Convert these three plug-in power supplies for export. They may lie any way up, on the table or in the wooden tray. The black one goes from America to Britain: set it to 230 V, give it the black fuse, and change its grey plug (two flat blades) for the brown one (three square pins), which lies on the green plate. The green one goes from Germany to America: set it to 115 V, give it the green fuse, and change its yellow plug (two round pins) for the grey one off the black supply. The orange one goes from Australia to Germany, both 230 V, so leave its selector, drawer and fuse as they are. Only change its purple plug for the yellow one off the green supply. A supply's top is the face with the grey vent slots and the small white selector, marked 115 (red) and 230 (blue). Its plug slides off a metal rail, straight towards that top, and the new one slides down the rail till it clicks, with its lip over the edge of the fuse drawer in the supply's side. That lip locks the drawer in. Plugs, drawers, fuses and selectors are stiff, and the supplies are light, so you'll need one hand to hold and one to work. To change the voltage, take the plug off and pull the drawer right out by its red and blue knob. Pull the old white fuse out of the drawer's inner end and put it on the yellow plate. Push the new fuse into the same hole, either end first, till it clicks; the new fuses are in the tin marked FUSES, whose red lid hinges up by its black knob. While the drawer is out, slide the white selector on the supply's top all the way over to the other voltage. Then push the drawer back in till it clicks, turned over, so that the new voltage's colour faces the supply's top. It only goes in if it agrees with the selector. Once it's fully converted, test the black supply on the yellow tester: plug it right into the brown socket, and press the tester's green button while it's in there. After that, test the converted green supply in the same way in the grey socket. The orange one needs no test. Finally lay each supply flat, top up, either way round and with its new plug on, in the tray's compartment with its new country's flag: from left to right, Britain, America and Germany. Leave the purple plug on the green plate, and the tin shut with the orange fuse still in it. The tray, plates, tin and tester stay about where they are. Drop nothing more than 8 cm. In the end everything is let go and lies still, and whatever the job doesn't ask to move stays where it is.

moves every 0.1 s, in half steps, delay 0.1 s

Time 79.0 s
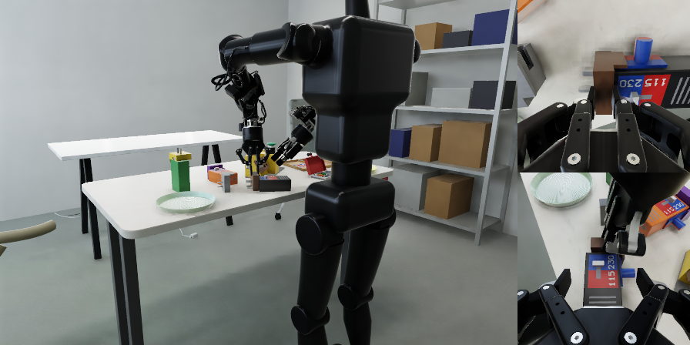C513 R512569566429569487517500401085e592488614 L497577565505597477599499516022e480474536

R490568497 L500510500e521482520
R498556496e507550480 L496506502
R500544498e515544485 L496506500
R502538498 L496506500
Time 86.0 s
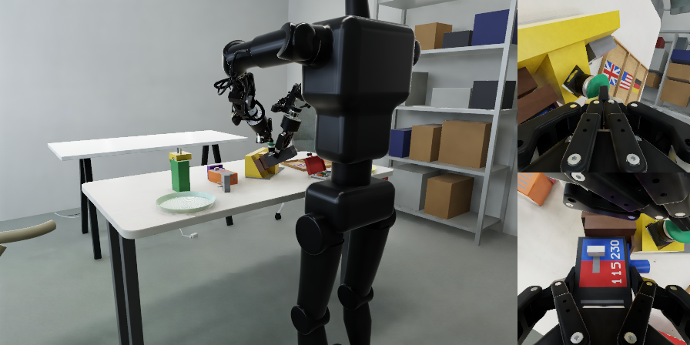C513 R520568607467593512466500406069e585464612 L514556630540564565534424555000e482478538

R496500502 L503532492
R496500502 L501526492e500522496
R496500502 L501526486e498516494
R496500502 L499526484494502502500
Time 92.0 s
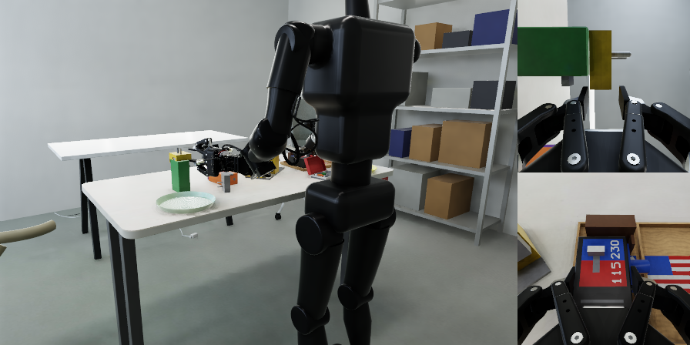C513 R549583664463569562414500449069e603483620 L437559571420501559500400501039e509532481

L486500499
L492500497
L496500498
hold
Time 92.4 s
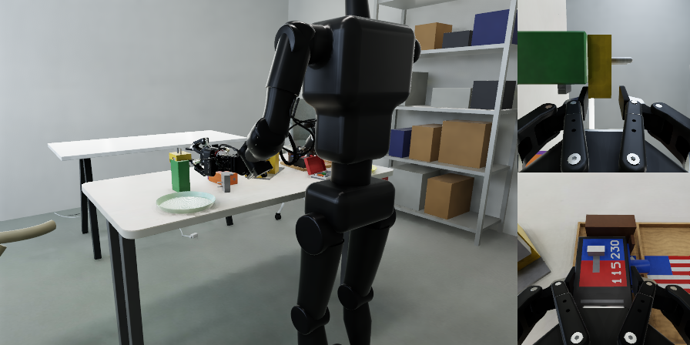C513 R550583664463569562414500449069e603483620 L435558571420501559500400501039e507531482

hold
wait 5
R500500500500500500514 L500500500500500500461
R500500500500500500512 L500500500500500500461
R505478492500500500510 L500500500500500500475
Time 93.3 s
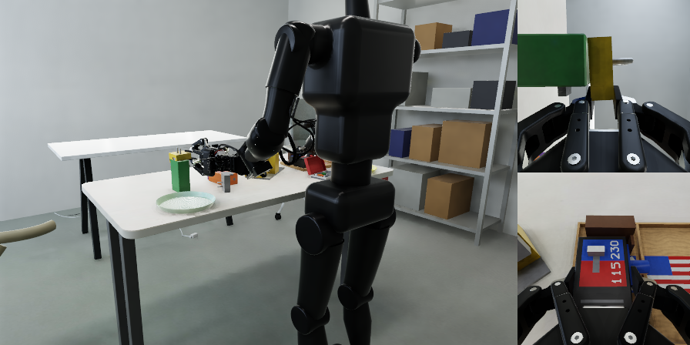C513 R549583664463569562414500449074e603482620 L434559571419501559500400502024e507531482

R509458483 L500500502500500500478
R506432472494498502500 L500500502500500500478
R505416462490498503500 L502500500500500500478
R487422435473494516500 L502484500
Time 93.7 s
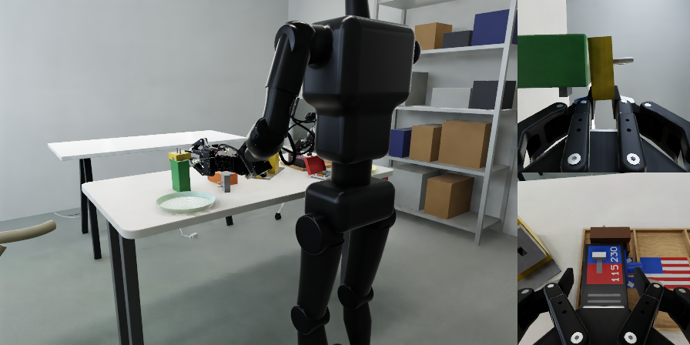C513 R551573660462570561414498448080e607473621 L434559571419501559500400502022e507531482

R469436408454488527500 L502470500502500498490
R461440395446488532500 L502460502515502485490
R460436393443490534500 L502462502524502472490
R458452389441488534500 L504462500531502460490e516498475
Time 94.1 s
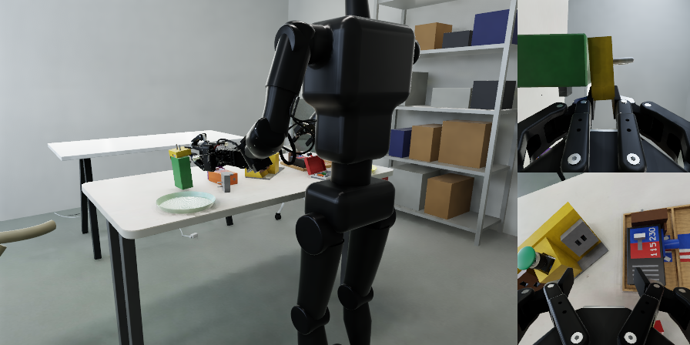C513 R544559641444576532422464448080e620462622 L435554571420505559491401496022e507531479

R458466389441486536500 L508466503537502453490
R462492387441488534500 L510470503540502449490
R464508389442488532500 L514476503540504447490
R462530383440486532500 L516478503540506447490e500494478
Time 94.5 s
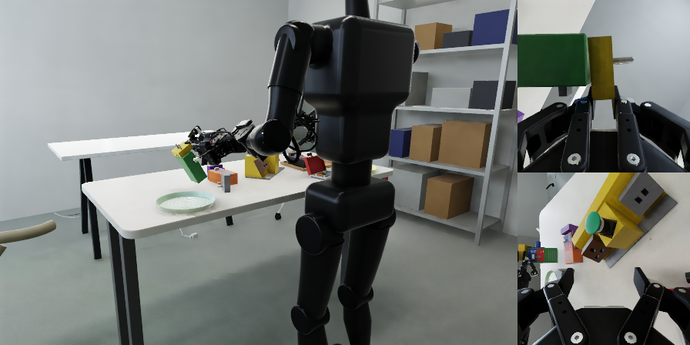C513 R534553618423564495442427465080e627466622 L436549571425518564455415472022e510531475

R460546381440486532500 L520482505538506447490e496492478
R468550391446488528500e473628484 L526486506536510450490
R473544402452488525500e478628470 L531488508536512448490
R481532432465494516500 L540498507530514446490
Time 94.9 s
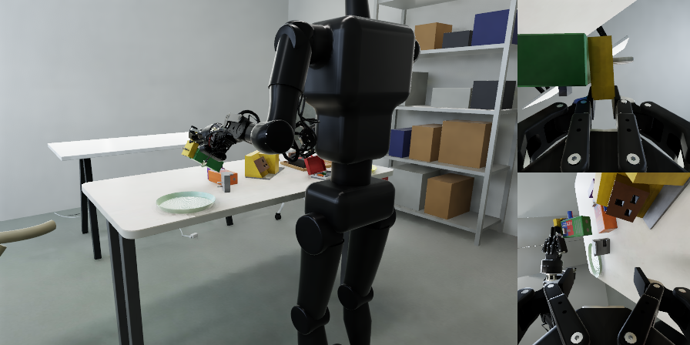C513 R526559596413536466464407494080e622486621 L441548573439528574425451457022e511530471

R487524455477496508500 L549498512530518448490e498490478
R492510477490496505500 L563506515526524450490e490488473
R497504488e519526487 L573512515521528453490
R501500492e529524488 L593524519515536459490
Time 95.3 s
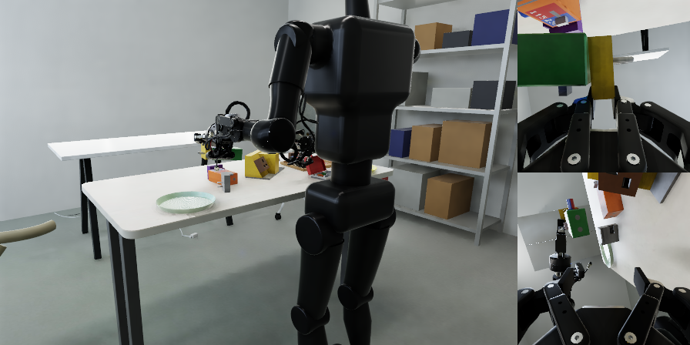C513 R524563589412526459470405505080e619498617 L454549576464531588407493464022e511528467

L611532524511544463490
R502500494 L615534524506546470490
R500500494 L608532526504544476490
R498498496e521518489 L599532523501540480490e451488511
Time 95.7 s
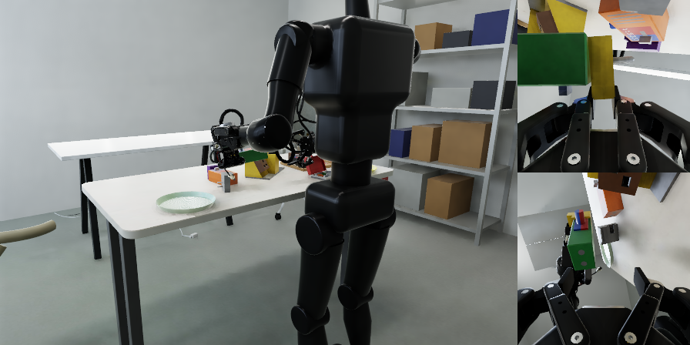C513 R524563589412526459470405506080e622500616 L477556581501530595402520495022e508527466

Re525520488 L591530523501536484490e445486516
R502502504 L565524515501528492490
L543514511500518496490
L520504507500508498490
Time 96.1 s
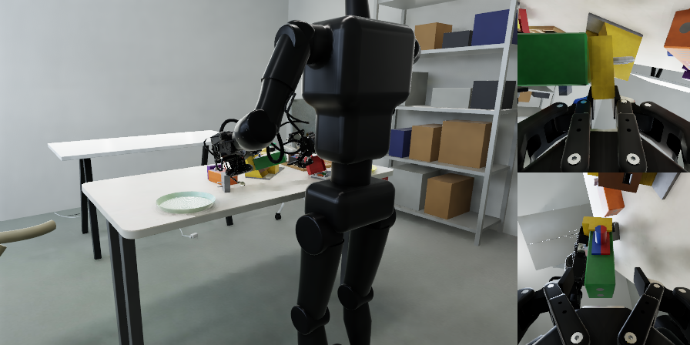C513 R524563588412525459470405506080e624502615 L493562584526529592406530517022e500525469

Re515510493 L510498505e484492501
Re513508493 L504496502e484492499
hold
L502494502
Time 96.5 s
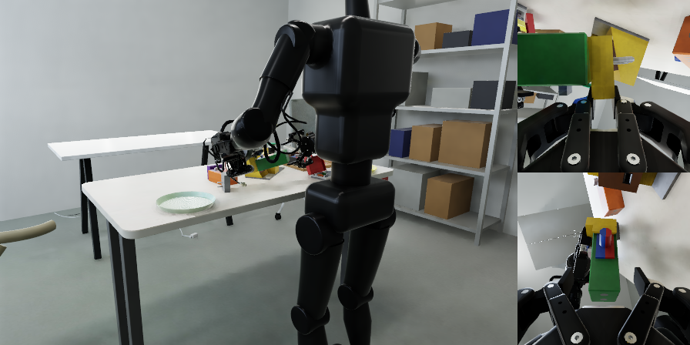C513 R524563588412525459470405506080e625504614 L495563585528529592407531519022e498524470

L504494504
L502496502
hold
hold
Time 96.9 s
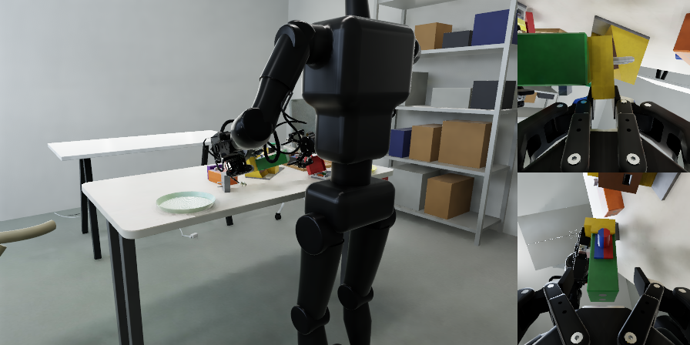C513 R524563588412525459470405506080e626504614 L495562585528529592407530519022e498524470

hold
hold
hold
R483504491498502500488
R463508481496502500488
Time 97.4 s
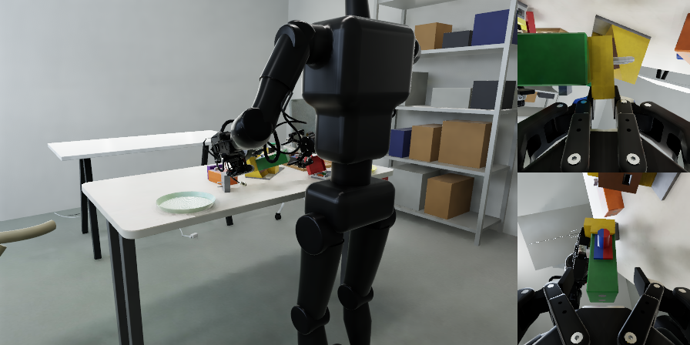C513 R523563588412526459469405506078e625504614 L495562585528528592407530519022e498524470

R452508470496500502492
R450508472
R458508477e473530478
R465506479e481528479
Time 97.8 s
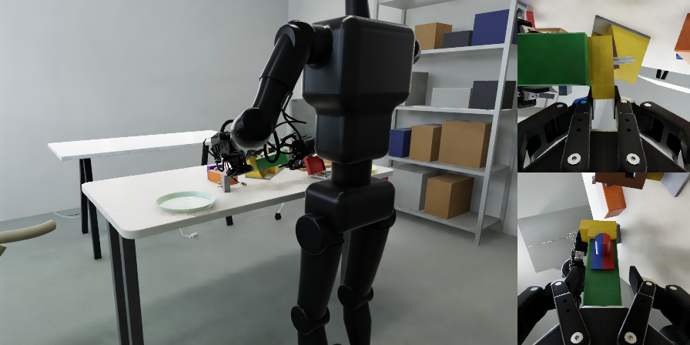C513 R515566584412525459470405507069e619508611 L495562585528528592407530519022e498524470

R481502489
R493500491
R498500496
R498500496
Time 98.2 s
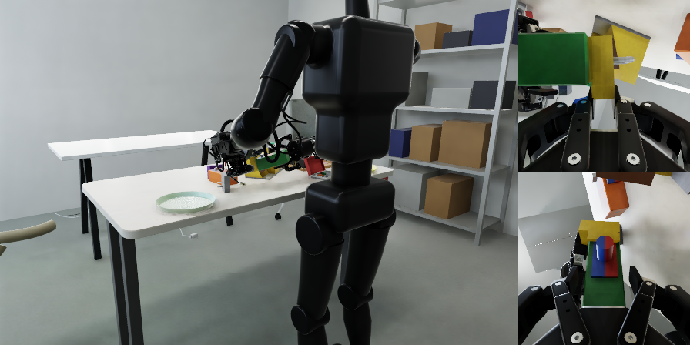C513 R512566583412525460470405508069e617511609 L495562585528528592407530519022e498524470

R498500496
R500500496
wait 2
R500500498500500500460
R500500498500500500460
R500500498500500500460
R500500498500500500460
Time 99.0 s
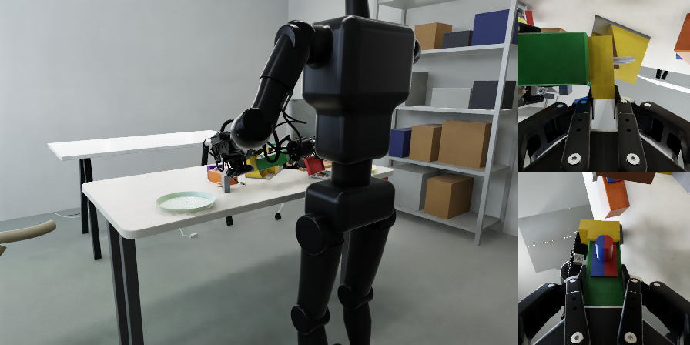C513 R512566582412524460470405508045e617511609 L495562585528528592407530519022e498524470

R500500498500500500460
R500500500500500500460
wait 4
L500496502502500502490
L500492502502500504490
L498482502e476484492
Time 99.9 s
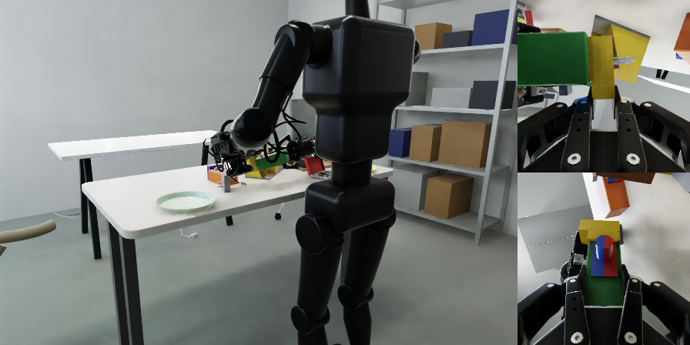C513 R511566582412524460470405508045e617511609 L495562585528528592406530519022e497524470

L494474502e469478492
L494470504
L494474504
L496482502
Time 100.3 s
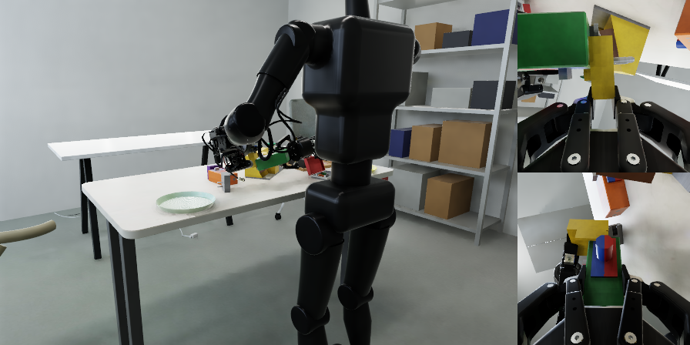C513 R512566582412524459470405508046e617511609 L494558585527529592406529519022e494521468

L498490502e488492499
Le490492499
hold
hold
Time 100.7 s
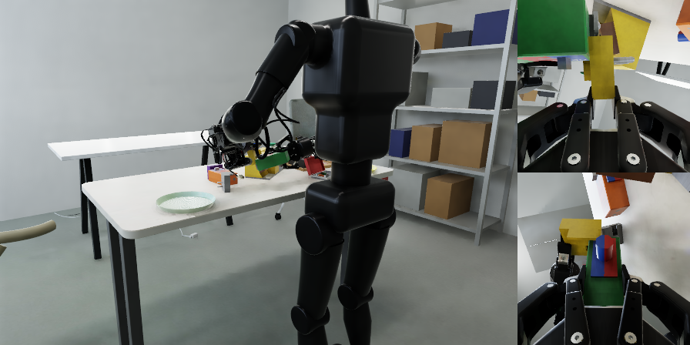C513 R512566582412524459470405508046e617511609 L493556586528528592406529519022e492520468

hold
L492480501
L484458503
L464446503502496502490
L446452498500492506490e469470490
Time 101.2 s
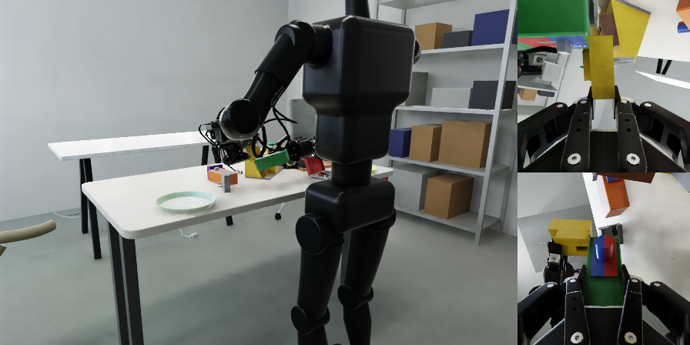C513 R512566582412525460470405508046e617511609 L491551586527528592406529519022e490519467

L409486483499476512490e479472478
L384516472499464518490
R500502498518496501490e508500501 L372540463495460518490
R500504496538490501490e510492507 L370544461495458518490
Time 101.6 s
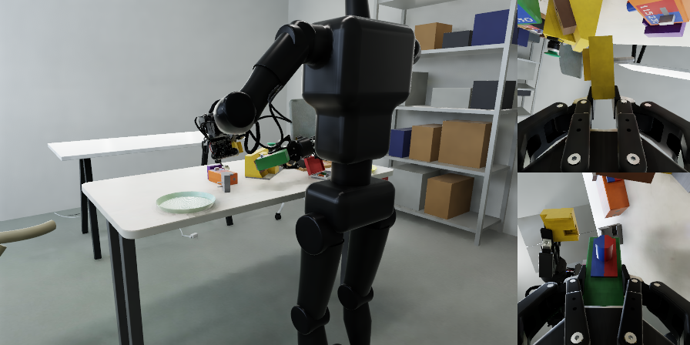C513 R512567582412526460470405505046e617511609 L472549583507530595402520501022e488515464

R496498498556488504490 L370552461497458516490
R494496498570484505490 L376558463499460514490
R497496492574482505490 L380564465497460514490
R497496492574482505490 L386562470497462516490
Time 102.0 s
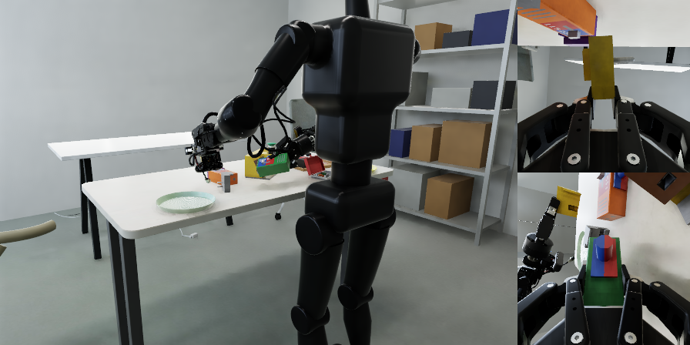C513 R512569581416542467472413460046e618507612 L445559575475530592404508472022e491518465

R499502492572482505490 L411554478499472512490
R497504492572482505490 L433548483499478508490
R495510488572482503490 L461544489500486504490
R493510483572480503490 L484542497500494502490
